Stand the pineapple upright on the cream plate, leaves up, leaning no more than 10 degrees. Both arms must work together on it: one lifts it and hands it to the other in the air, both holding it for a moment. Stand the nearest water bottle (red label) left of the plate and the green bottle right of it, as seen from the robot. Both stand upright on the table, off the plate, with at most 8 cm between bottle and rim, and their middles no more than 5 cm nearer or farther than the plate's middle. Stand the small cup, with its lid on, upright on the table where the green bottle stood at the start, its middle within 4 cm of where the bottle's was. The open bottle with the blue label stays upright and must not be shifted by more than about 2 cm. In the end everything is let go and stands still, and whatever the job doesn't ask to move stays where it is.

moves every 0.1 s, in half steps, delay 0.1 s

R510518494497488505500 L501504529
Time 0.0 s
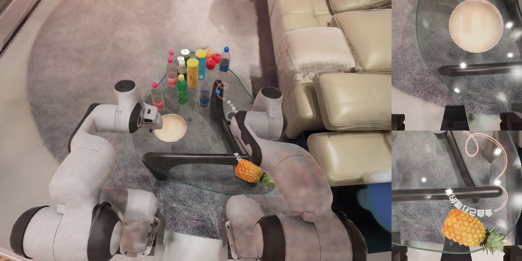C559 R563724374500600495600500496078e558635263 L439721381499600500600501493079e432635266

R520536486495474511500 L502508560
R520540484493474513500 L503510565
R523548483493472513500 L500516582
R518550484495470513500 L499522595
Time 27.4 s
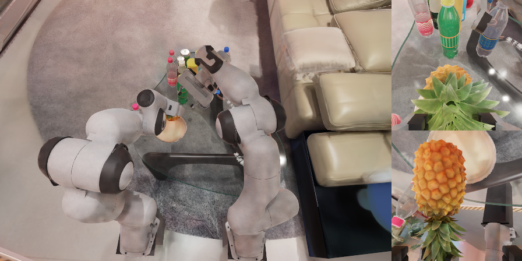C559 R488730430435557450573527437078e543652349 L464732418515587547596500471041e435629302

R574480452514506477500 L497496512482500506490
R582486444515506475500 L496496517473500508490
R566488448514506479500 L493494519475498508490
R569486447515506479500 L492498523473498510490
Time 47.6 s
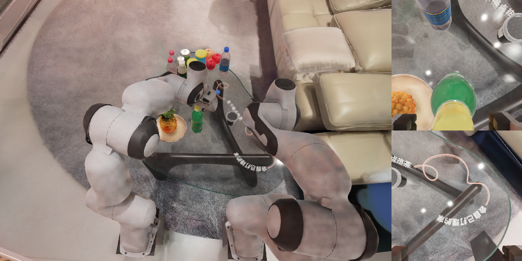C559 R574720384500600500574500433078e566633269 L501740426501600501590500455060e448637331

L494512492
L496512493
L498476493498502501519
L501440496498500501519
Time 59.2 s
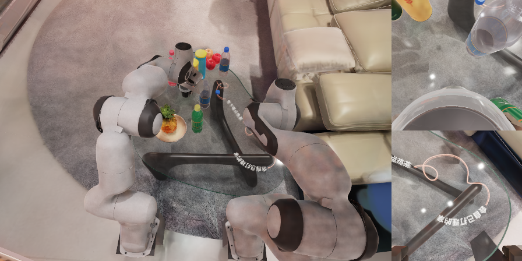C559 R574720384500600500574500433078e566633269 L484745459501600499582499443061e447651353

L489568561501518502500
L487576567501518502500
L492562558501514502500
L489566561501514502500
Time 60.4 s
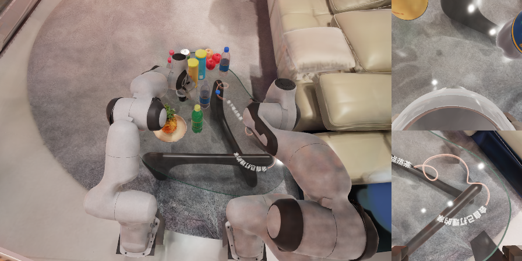C559 R574720384500600500574500433078e566633269 L479774473502600498569498428061e446673370

L497542530503504503500
L500536525
L501532523
L499532520
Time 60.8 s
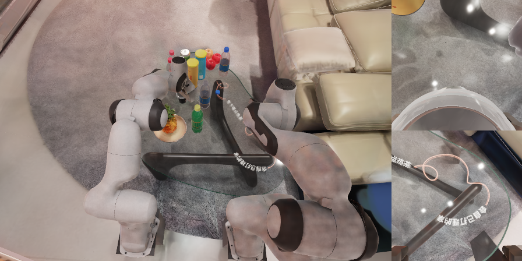C559 R574720384500600500574500433078e566633269 L478780475502600499569498427061e446678372

L500530518
L500528518
L500528518
L500526518
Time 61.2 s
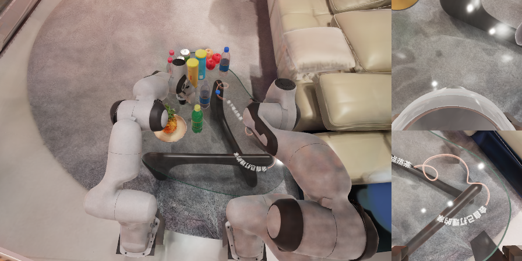C559 R574720384500600500574500433078e566633269 L478783475502600499569497427061e446680373

L500524518
L500518516503502505500
L500512516503502505500
L500508516503502505500
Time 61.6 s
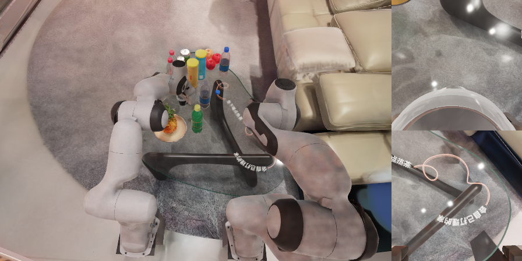C559 R574720384500600500574500433078e566633269 L478785475502600499569497427061e446681373

L500506516
L500506516
L501506513
L502506509
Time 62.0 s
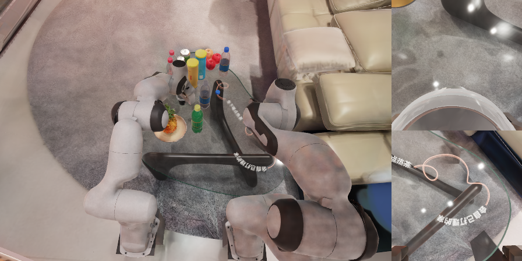C559 R574720384500600500574500433078e566633269 L478786477501600500568499427061e446682374

L503504503
hold
hold
L499498496
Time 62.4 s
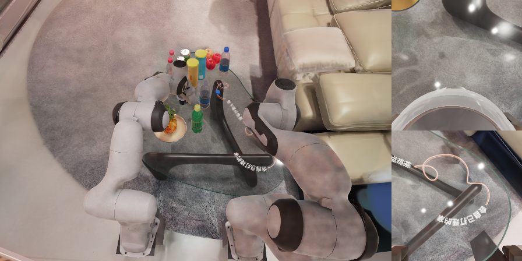C559 R574720384500600500574500433078e566633269 L479786478501600501567500426061e447684374

L499498496
L497498495
L497498497
L499498498
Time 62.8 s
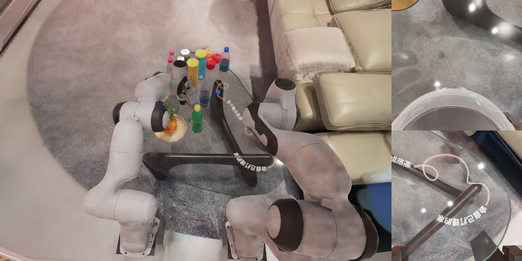C559 R574720384500600500574500433078e566633269 L479786478500600500568500427061e447684374

hold
hold
L498498500500500500518
L498498500500500500518
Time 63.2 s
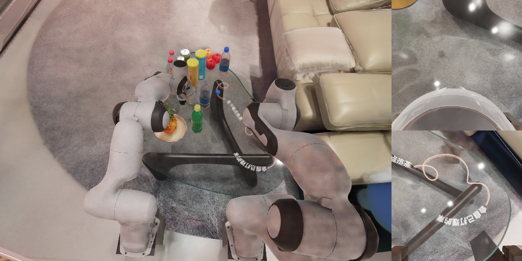C559 R574720384500600500574500433078e566633269 L478786477500600500568500427064e447684374

L498498500500500500514
hold
hold
hold
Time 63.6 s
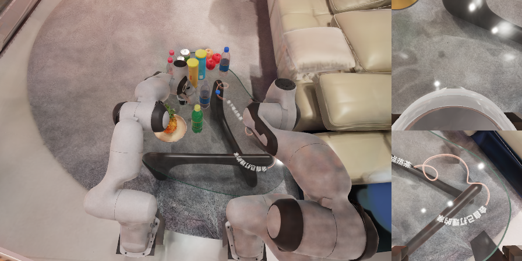C559 R574720384500600500574500433078e566633269 L478786478500600500568500427078e447684374

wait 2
L485498484
L470498470
L457496456
L451494449
L454472452
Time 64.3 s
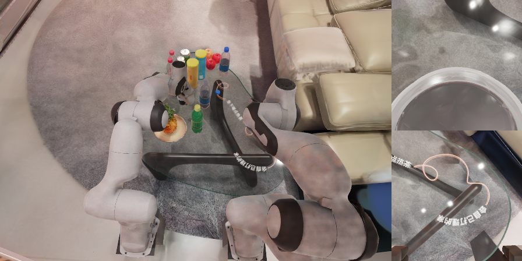C559 R574720384500600500574500433078e566633269 L474787474499600499569500428078e445680373

L460450455
L476408465
L488372472503504497500
L498364477503504497500
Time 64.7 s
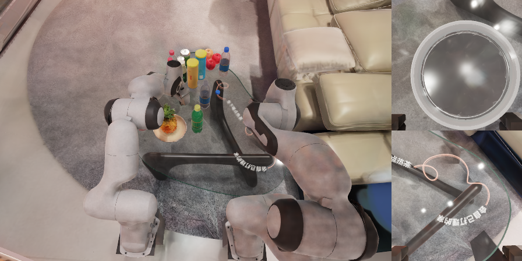C559 R574720384500600500574500433078e566633269 L469777472498600500570501428078e443672369

L502368476499504496500
L502414476499504496500
L502458476498504493500
L503494478498504493500
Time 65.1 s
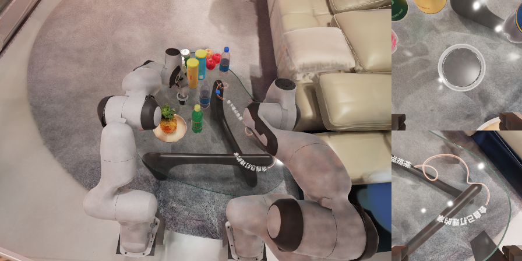C559 R574720384500600500574500433078e566633269 L469760471497600502569503428078e442663364

L503510480496504493500
L504512484496504493500
L505506489498504491500
L504502493500502494500
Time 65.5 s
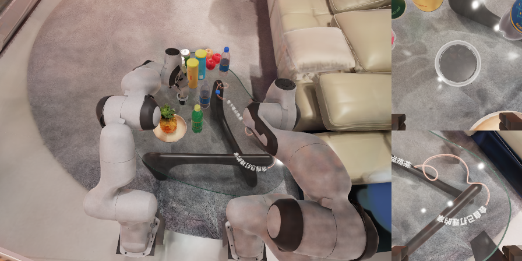C559 R574720384500600500574500433078e566633269 L469761469498600500569501427078e442662363

L503500497
hold
L502498500
hold
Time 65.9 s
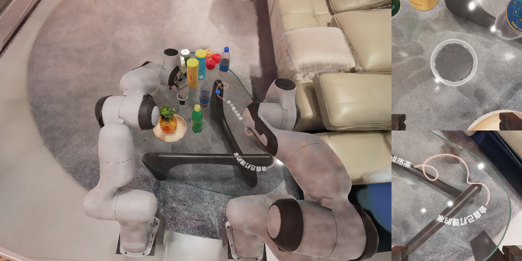C559 R574720384500600500574500433078e566633269 L469761469500600499568500427078e441662363

hold
hold
hold
hold
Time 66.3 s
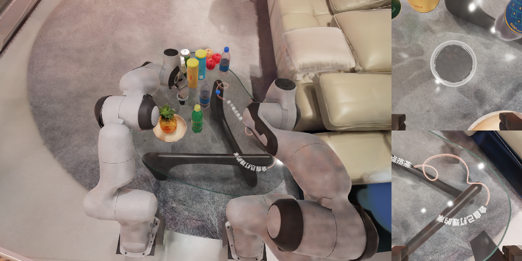C559 R574720384500600500574500433078e566633269 L469761469500600500568500427078e441661363

hold
hold
hold
hold
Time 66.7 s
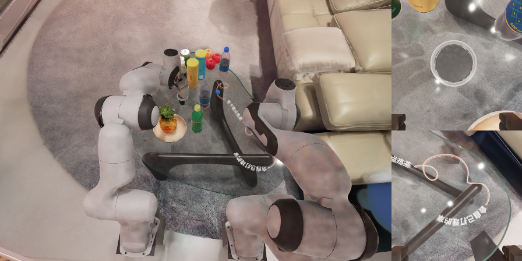C559 R574720384500600500574500433078e566633269 L469761469500600500568500427078e441661363

hold
hold
hold
hold
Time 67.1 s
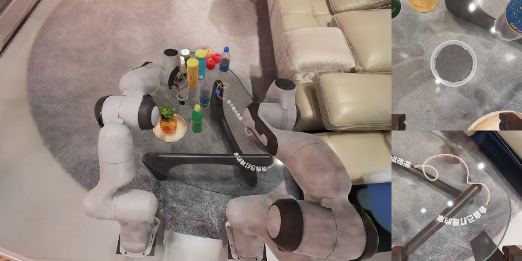C559 R574720384500600500574500433078e566633269 L469761469500600500568500427078e441661363

hold
hold
hold
hold
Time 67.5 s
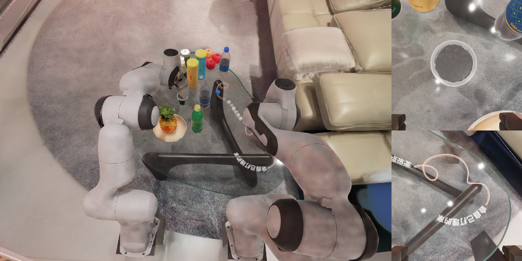C559 R574720384500600500574500433078e566633269 L469761469500600500568500427078e441661363

done
